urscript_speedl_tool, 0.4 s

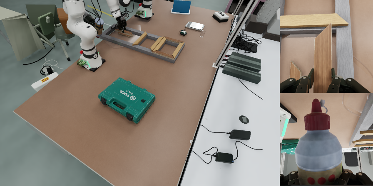R -376 666 1216, 73 41 -55, 60 0 80, 68. L -170 745 1354, 27 95 -15, -50 0 -87, 37. Camera 869, -1 80 60, 100 1 0

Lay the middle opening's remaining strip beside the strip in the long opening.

speedl(in_tool([0.000, 0.000, 0.000, 0.00, 0.00, 0.00]), a=5) # right
rq_move(171) # right
speedl(in_tool([-0.216, -0.052, 0.050, 0.00, 0.01, 0.00]), a=5) # left
rq_move(255) # left
